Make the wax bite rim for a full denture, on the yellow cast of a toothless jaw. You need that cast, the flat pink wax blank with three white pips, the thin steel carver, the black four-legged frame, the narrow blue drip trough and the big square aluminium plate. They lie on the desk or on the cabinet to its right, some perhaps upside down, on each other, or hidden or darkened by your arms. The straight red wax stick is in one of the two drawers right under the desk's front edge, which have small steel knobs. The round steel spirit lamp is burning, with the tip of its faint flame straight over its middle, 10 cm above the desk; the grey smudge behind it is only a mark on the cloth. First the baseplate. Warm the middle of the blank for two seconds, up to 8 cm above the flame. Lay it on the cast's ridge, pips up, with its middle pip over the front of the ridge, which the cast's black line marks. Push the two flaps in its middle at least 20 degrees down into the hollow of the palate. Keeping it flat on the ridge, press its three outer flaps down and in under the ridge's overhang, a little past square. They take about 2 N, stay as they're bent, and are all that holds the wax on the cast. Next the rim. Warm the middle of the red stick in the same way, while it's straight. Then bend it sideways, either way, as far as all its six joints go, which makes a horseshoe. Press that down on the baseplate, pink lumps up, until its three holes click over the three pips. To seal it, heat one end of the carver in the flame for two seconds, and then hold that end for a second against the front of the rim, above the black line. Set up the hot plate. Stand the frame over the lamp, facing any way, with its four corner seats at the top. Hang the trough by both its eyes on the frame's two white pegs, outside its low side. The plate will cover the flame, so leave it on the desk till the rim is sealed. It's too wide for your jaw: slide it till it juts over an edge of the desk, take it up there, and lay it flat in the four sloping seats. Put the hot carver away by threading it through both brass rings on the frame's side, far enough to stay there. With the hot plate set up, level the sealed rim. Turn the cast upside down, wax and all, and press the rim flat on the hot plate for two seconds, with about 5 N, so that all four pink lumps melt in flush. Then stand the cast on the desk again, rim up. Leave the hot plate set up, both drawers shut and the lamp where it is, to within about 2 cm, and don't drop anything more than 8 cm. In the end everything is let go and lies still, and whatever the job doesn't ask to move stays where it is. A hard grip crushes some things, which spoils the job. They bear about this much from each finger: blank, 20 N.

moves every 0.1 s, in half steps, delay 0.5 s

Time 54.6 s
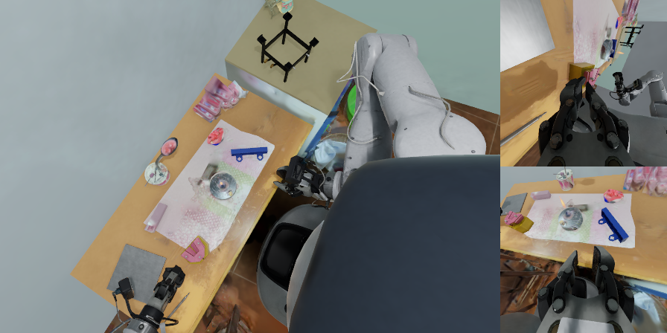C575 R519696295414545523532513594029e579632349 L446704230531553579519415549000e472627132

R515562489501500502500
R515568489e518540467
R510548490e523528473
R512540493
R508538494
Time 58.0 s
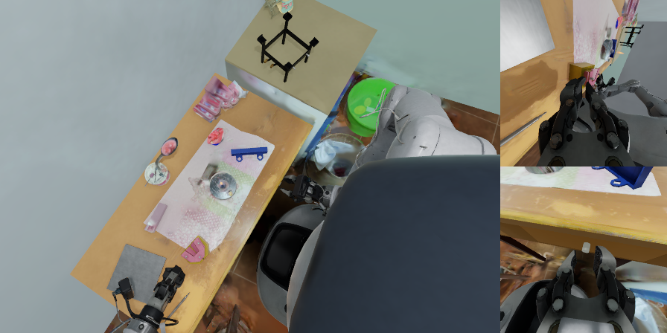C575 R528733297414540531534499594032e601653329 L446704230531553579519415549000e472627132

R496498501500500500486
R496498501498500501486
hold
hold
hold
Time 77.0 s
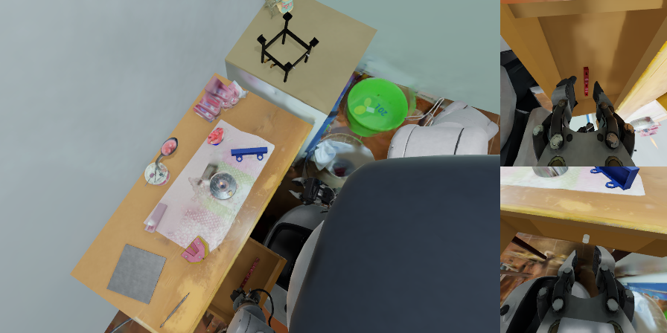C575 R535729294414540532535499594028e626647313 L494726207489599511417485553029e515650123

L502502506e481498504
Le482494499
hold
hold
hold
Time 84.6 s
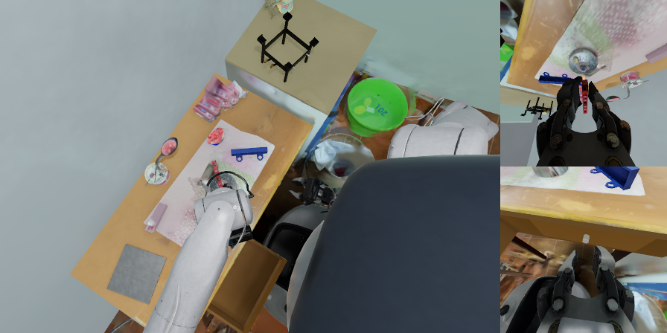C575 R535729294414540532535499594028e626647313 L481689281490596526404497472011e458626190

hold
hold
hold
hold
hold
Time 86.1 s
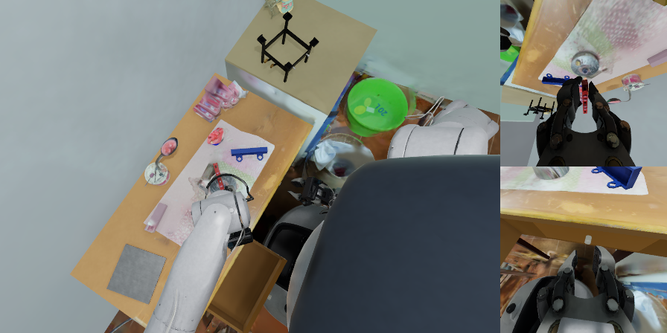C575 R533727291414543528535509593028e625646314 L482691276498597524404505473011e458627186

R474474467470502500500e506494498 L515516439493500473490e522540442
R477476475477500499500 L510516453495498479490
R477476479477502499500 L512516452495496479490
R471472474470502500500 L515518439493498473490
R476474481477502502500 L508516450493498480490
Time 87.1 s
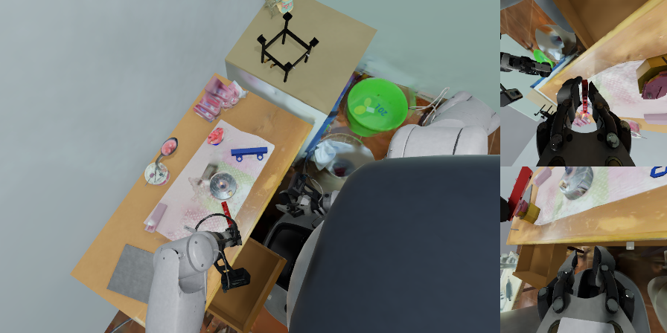C575 R521715277415551508537549579028e625644318 L489698251536592514413539470011e463637163

R446460497464502502500
R442458503465502503500
R442458505464502502500
R445460506467502502500e492520489
R452464508474502505500e492520486 Le506510498
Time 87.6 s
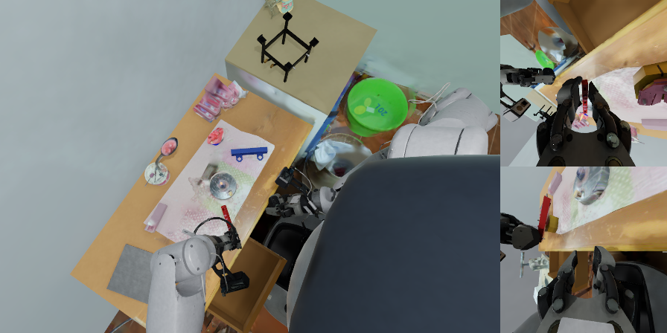C575 R511708272416553490539572557028e623644319 L489699250537592514413540470011e465640162

R460472507477504502500 Le507510500
R478486507488502501500
R482490506491500502500
R482490503487500499500
R479488505488502501500
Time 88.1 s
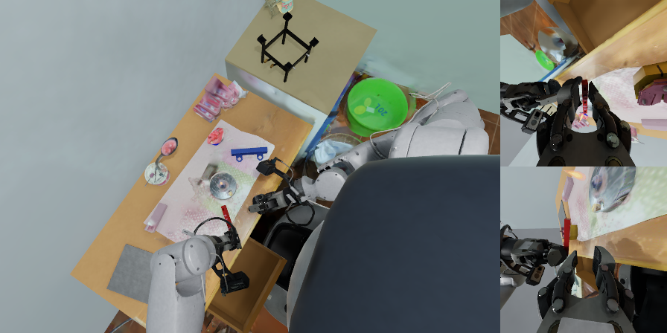C575 R499699272415547475539587532028e621647320 L488699250537592513413539470011e465640162

R482490503491502502500
R485492503493502500500
R485492503493500500500
R485492503491500502500
R488492504493502500500
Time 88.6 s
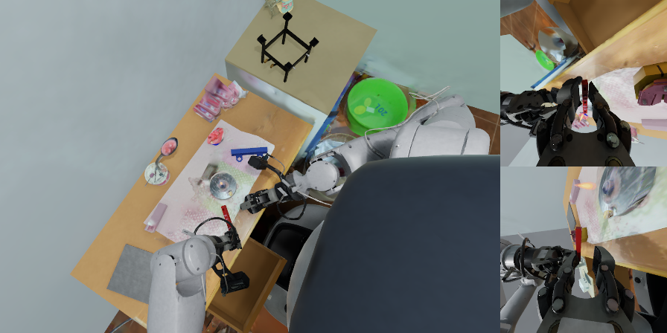C575 R494695272415544471539590521028e619650318 L489699250537592514413540470011e465641162

R492496503
R496498501
hold
hold
hold
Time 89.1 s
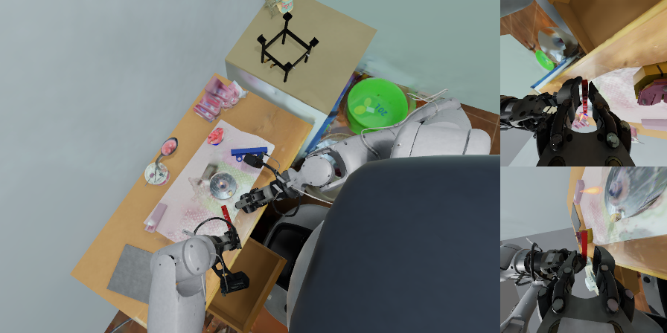C575 R491694272415542468539591514028e617652318 L489699250537592514413540470011e466641162

R484508495
R471514491
R467514492
R476508495
R482508496
R484508495
R485508493500498500500
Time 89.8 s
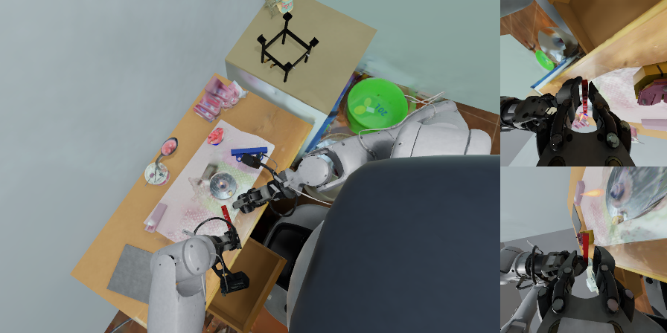C575 R488695272415542468539591514028e615654316 L489699250537592514413540470011e466641162

R486506495
R488506497
R486506495
R486506495
R493504498500500500471
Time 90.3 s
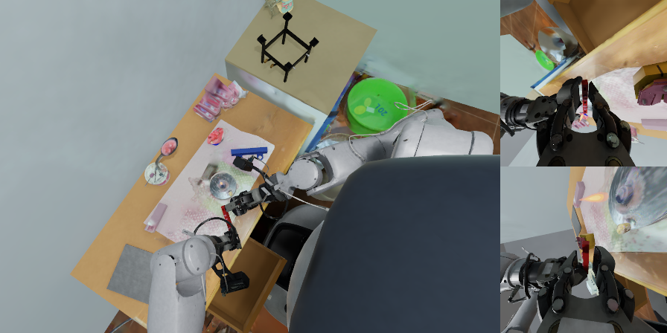C575 R483697270415541468539591514028e611659314 L489699250537592514413540470011e466641162

R497502500500500500471
R500502500500500500483
R499498498501500502488
R499498498501500502488
R499498498498500501488
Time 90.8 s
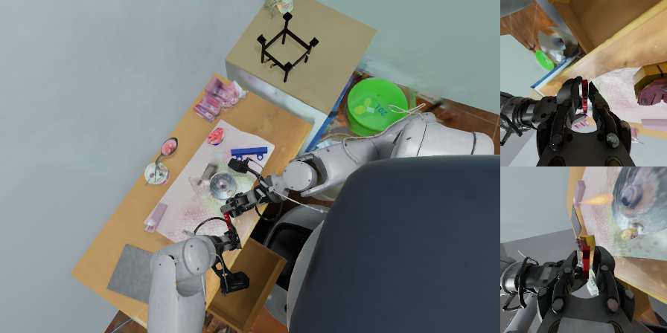C575 R480698269415541467539591514017e608661313 L489699250537592514413540470011e466641162

hold
hold
hold
hold
R500498500497496500490 L496502498507516502490
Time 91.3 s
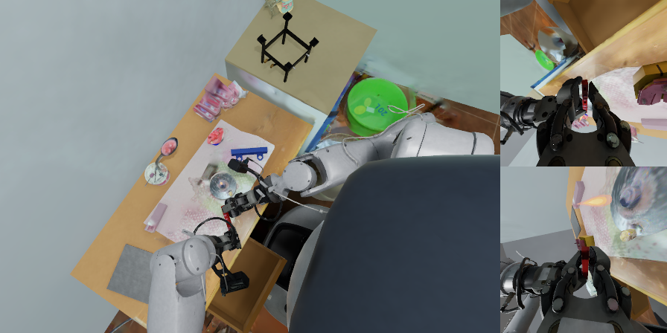C575 R480699270415542468539591514013e608661313 L489698250537592514413540470011e466641162

R499500498497492500490 L490504497514530505490
R497498500497490500490 L486506498515532507490
R500500500496490498490 L485506496515534507490
R500498500497490500490 L483506497515534507490
R500500500497490500490 L483508497512532506490
R498500501496490498490 L484508499512534506490
R498500501496490498490 L483506500515534507490
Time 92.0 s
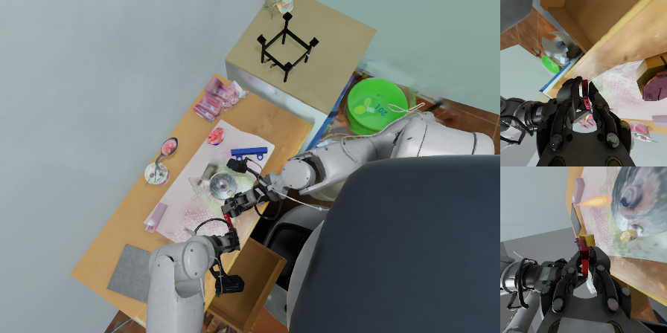C575 R480699269417541463539591514013e607661314 L488699250538591514409539490011e465640161

R498500501497490500490 L484506502515534507490
R498502501497490500490 L486506501515534507490e485478503
R498502501496490498490 L484506502515532507490e484474505
R498500501496490498490 L483504500513534508490
R500500503497490500490 L482506503512534506490
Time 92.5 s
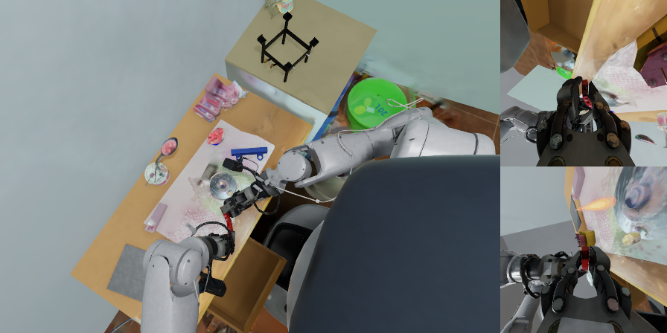C575 R480699269421541455539591514013e605660317 L485700250538591515409533526011e464638161

R498502504499490498490 L484506505512534506490
R498504504498492497490 L485506503513534508490e486478508
R500502503498492497490 L485506503515534507490e488476507
R500502503496490498490 L484504502515534507490
R500502503496490498490 L482506503513532508490
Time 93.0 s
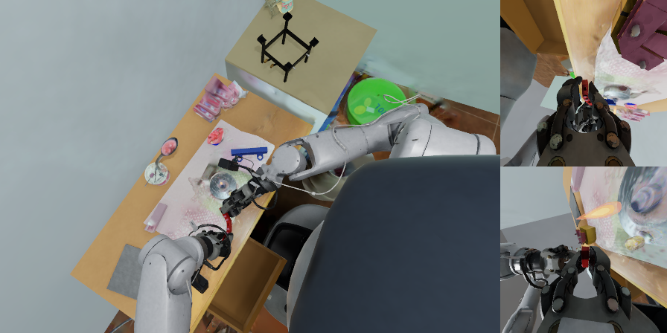C575 R479698268425539447538591514013e602660320 L482701250538591515422523559011e461635162

R498504507498492497490 L485506506513532508490
R498500501496492498490 L483502500512538509490e457378546
R498500501497490500490 L480502500512538509490e474408546
R500502503497490500490 L481504501512536509490
R498504504498492497490 L482504503513536511490
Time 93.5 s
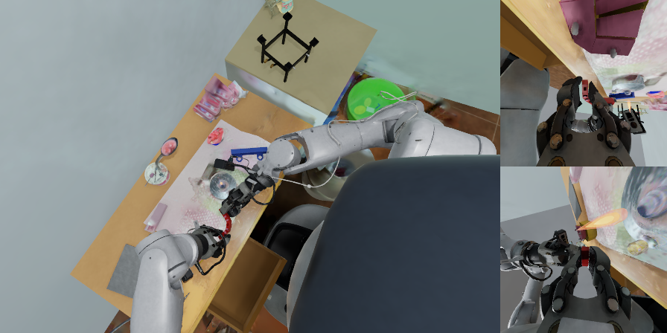C575 R479699269431539439539591514013e599660322 L479703252539591517444509582011e458628165

R498504504498492497490 L486504505513536508490e497478522
R498504507496492498490 L489504505513536508490e497470527
R498504507496492498490 L488504507513534508490
R496504505498492497490 L489502505513534508490
R496502505499490498490 L489502505513536508490
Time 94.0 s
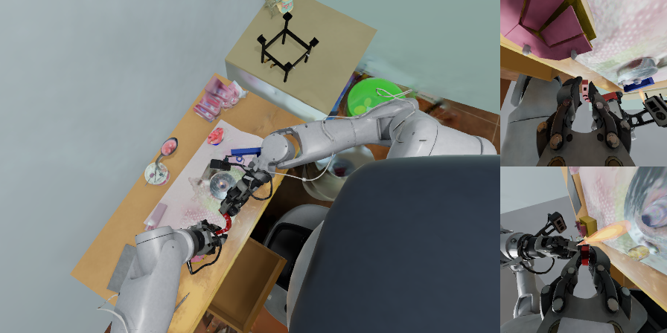C575 R479698268436537432538591514013e596660324 L477703254539591516475494597011e452610174

R498502504496490498490 L490502507513536508490e500462534
R498502504496492498490 L490500507513534508490e502466533
R497502502496492498490 L489500505513536508490
R497504502498492497490 L495500506515536507490
R496504505 L498500504508520504490
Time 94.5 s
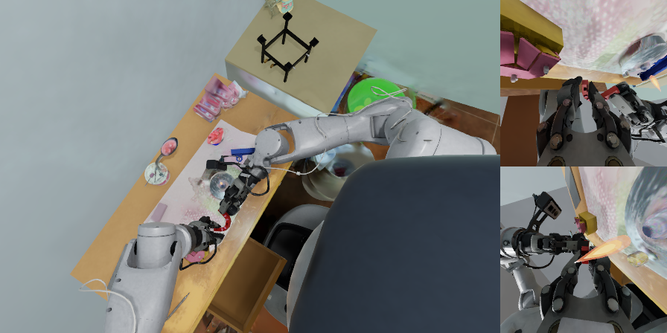C575 R479699268443536426538591514013e592661325 L475703256539591515508480598011e452605180

R498502507 L503498500502506499490
R498504507 L506498501
R498504507 L506498501
R499504506 L507498500
R499504506 L507498500
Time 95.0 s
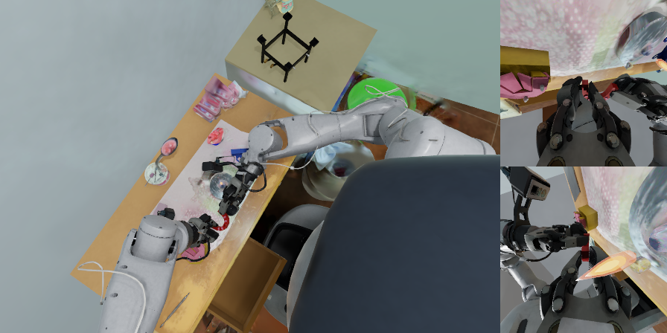C575 R479699267449534421538591514013e588661326 L472704258538591515535471589011e452600185

R499504506 L507500500
R499504506 L506500501
R499504506 L506498501
R499504506 L506498501
R499504506 L504500499
R499504506 L504500499
R499504506 L504500499
R499504506 L504500499
R499504506 L506498501
R499504506 L506498501
R499504506 L504500499
R499504506 L504500499
R499504506500502500514 L504500499
R498504504500502500514 L504500499
R498504504500500500511
R504498495 L488500504
R502498496 L490500503
R502498496 L491500502
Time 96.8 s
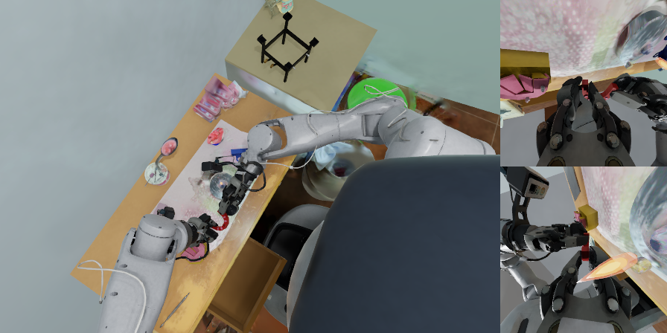C575 R479699267449533421538591514014e588661326 L472704258538591515536470588011e452600186

R502498496 L496500501
R517490520
R531480542
R520474535510508500500 L494486495499502506490
R507470510520512500500 L486474488499502508490
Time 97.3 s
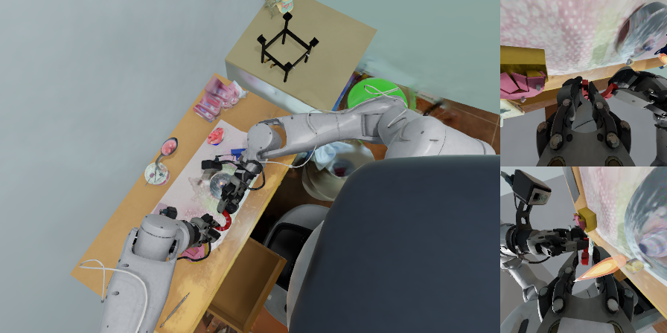C575 R478699269449534421539591514025e589660326 L474704258540591515536470588011e452600186

R500466483520512500500 L473476473496506515490
R494472475520512500500 L459486458492508523490
R487484452518512501500 L456494450490510527490
R480492435520512503500 L457498452492510526490
R479496428514510502500 L458500454492510523490
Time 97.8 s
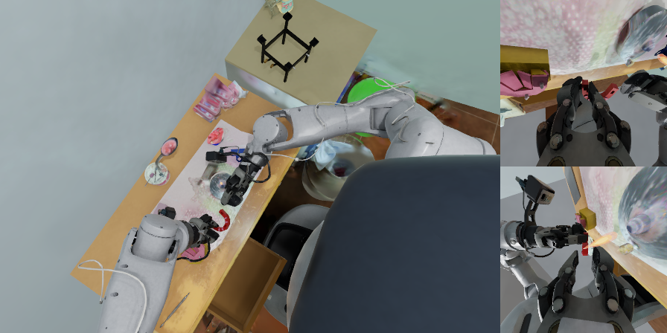C575 R482694273445539426539590518025e592657328 L472701257537592514538472588011e452597185

R481494437511508502500 L464500457491508522490
R485496456508506501500 L475500469495504516490
R491506472e493520473 L481500474497504512490
R494520485501500502500 L481500474495504511490
R498528491 L483500477495504511490
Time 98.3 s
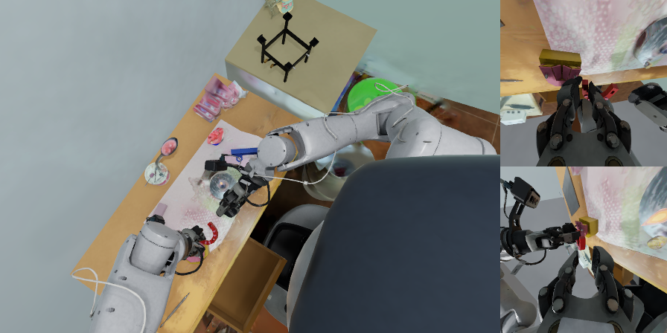C575 R478692263437551442542586530025e593660325 L461699246516599505550487586011e453590181

R500524493502502499500 L487502482497504510490
R499520496 L489502485498504507490
R500516493 L491500487496502505490
R500512497 L492504489496502505490
R502506499 L493508490e504488512
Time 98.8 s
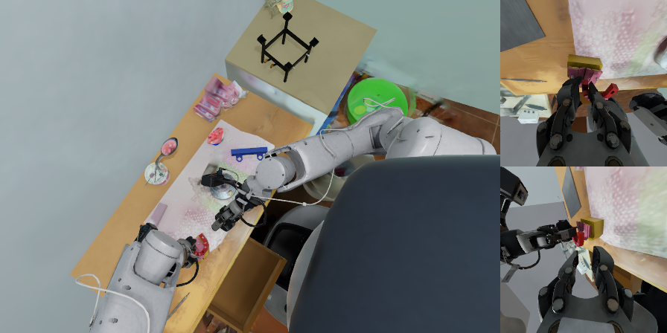C575 R475695257435553446542585533025e590665319 L455699240503600501554498584011e453586179

L495512489498502504490e505488514
L496506491
L502502496
hold
hold
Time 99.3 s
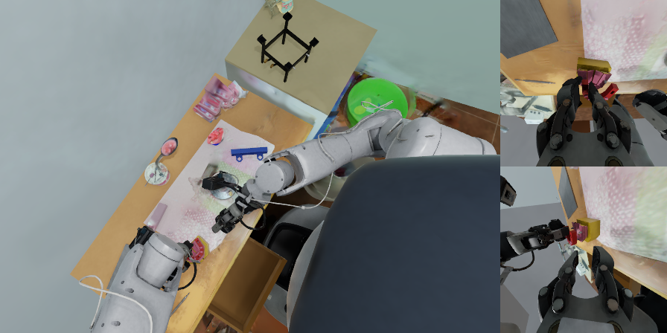C575 R475697256435554447542584533025e590666318 L452700237499600499555501583011e453584179

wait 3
L500502497500498500490
L500504497500496500490
L500506497500494500490
L500506497
L500506500e502494513
L498508501e505492516
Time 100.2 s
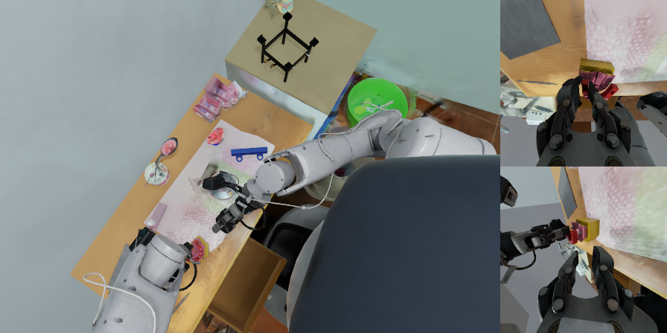C575 R475698256435554447543584533025e590666318 L452701237497600498555503583011e454583181

L497508500
L497510500
L500508500
L502504499
hold
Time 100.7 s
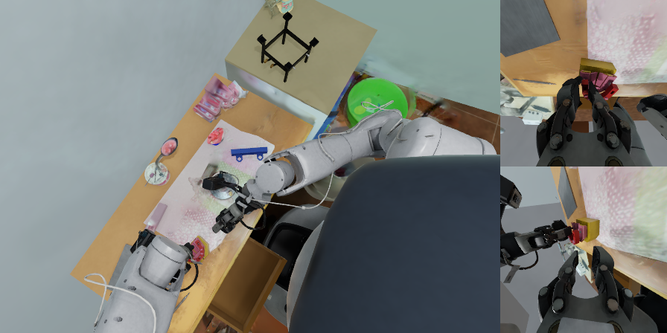C575 R475698256435554447543584533025e590666318 L452702236497600498553503585011e454583181

hold
L500502500500498500514
L500502500500498500510
L500502500500500500507
hold
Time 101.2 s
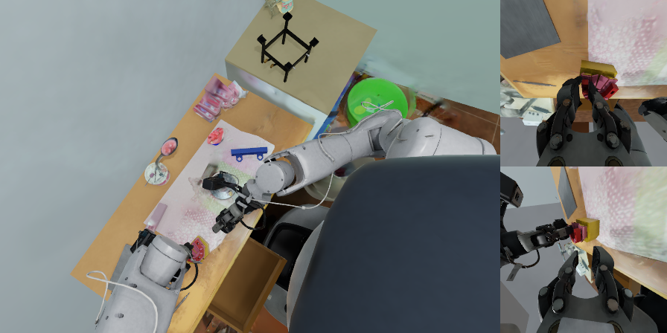C575 R475698256435554447543584533025e590666318 L451703236497600498553503585011e454583183

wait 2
L501482502
L502466503
L515474514503514498518
L525490524505526496518
L526504518503524498519
L518510511502516499510
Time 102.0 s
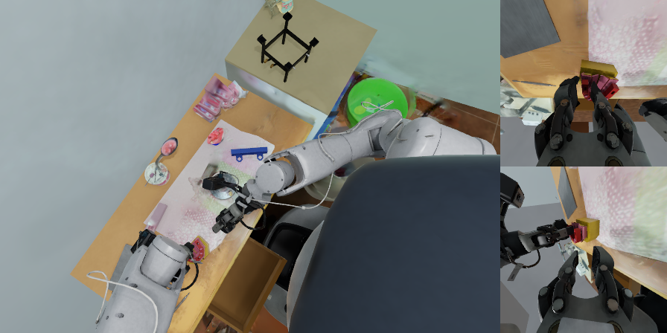C575 R475698256435554447543584533025e590666318 L452703236497600498553504585020e454583183

L511512505502508499505
L506510501
L502508499
L500506500
L499504498
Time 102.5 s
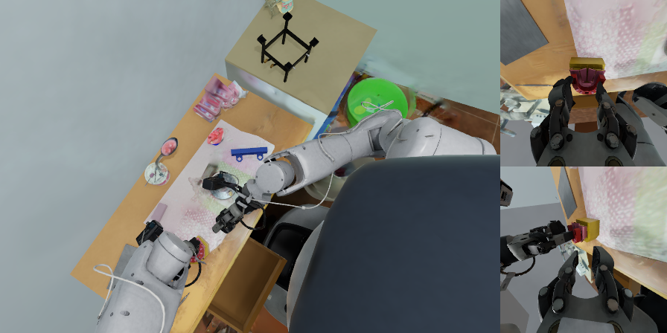C575 R475698256435554447543584533025e590666318 L456700240498600501565500576044e455580184

hold
L500488500
L500472500
L498462501
L498460501
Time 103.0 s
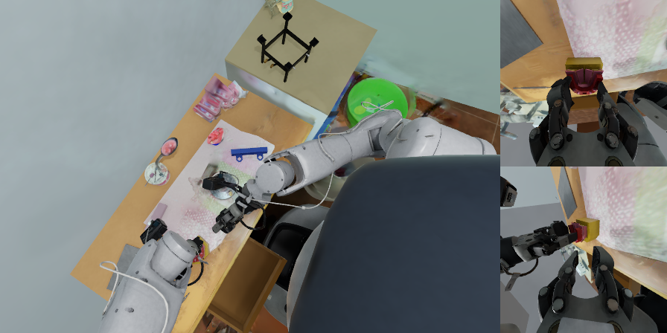C575 R475698256435554447543584533025e590666318 L457701240499600502566499575044e455580185

L498474501
L500490503
hold
hold
R509478516505500496500 L523510483501500502494
R519454533508500491500 L544520468504500505494
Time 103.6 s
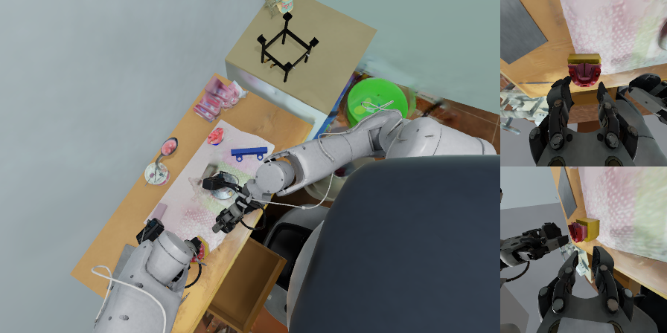C575 R475698256435554447543584533025e590665318 L456694240499600502566500575044e456577183

R521436542508498494500 L558528457505502504500
R513450555510498493500 L557530456505502504491
R508466568511498492500 L558530455504500502492
R505472571511498495500 L557528456504500502495
R505478574511498495500 L555528457502500503492
R503484575511498492500 L555528457502500503492
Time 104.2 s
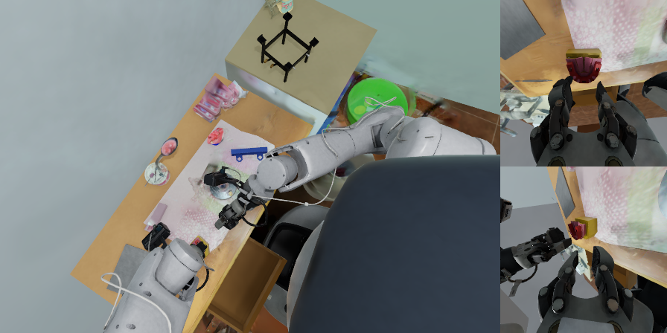C575 R479691261438559449547581536025e590663322 L462697236495600505567500575039e455579179

R499486580513500491500 L556528459504500502495e496522498
R499490556508500494500 L539518472e499502513
R500488554506500495500e496456538 L536518468501502502492
R505488564508500491500e496446545 L540522466504500505492
R502488583513500491500 L557528453502500503495
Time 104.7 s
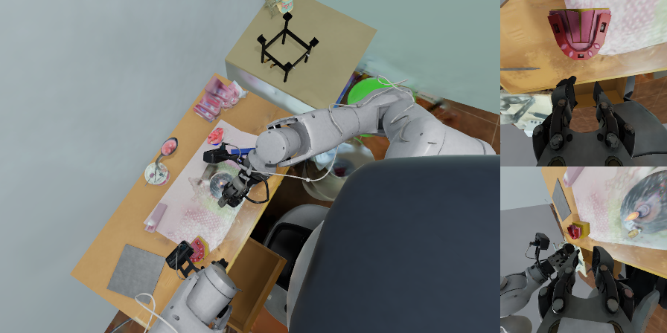C575 R481686277444568452552573544025e590655332 L475704226489599509567500574026e453585173

R500492554508500494500 L542518469e498514521
R500492554508500494500 L541518468502500499492e499510528
R503490562508498491500 L536518464505502506492
R500486582511500492500 L553526451504500505495
R500490554509500496500 L541518465e500532520
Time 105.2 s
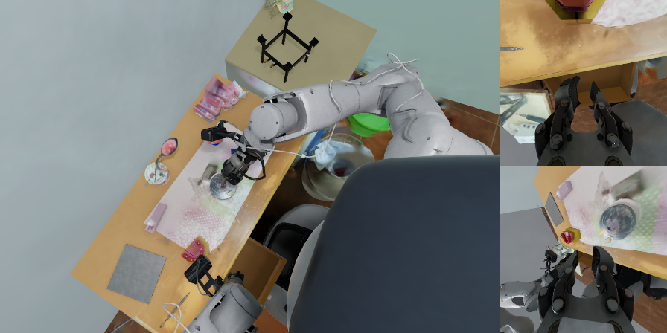C575 R482683293450575457557566549025e589645340 L484710218485598514567500574018e452592173

R502490553509500496500e500460520 L541516465501500502500e503530530
R508490561507498492500e498456521 L539518462506502508500
R506488582510500490500 L555524447505500504500
R503490555508502494500 L540516463e506542518
R505490551506502495500 L536514461502500503500e509546523
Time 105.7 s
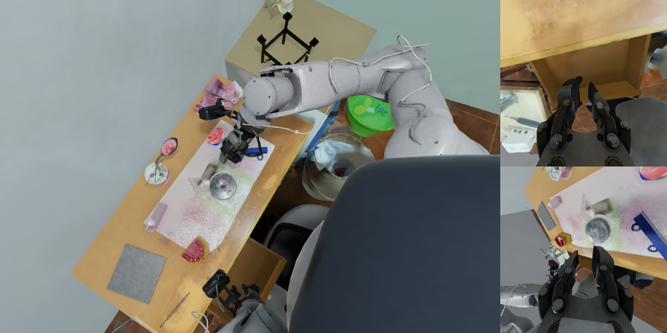C575 R482681307455581462561559553025e588637346 L495715210483597516566499575010e452602174

R512492561507498492500 L535512457508502511500
R511490579511500492500 L551518438507500510500
R514488579511500492500 L546520441509500508490
R518488576510500493500 L540522443508500507490
R518490576510502493500 L534522445507498510500
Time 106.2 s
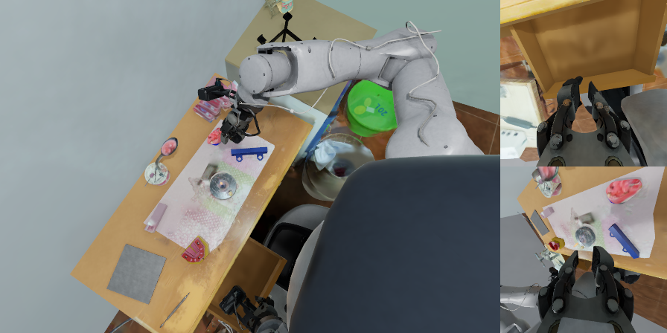C575 R485680320461586466564552557025e587629349 L502718203475594524566499575010e454615176

R522492573508500491500 L522532462502498506500e540542386
R523492572507500492500 L504542472498494501500
R523492572507502492500 L494540499502498503500
R529494570508500491500 L490536503502500503500
R531494569508500494500 L487532509e507508490
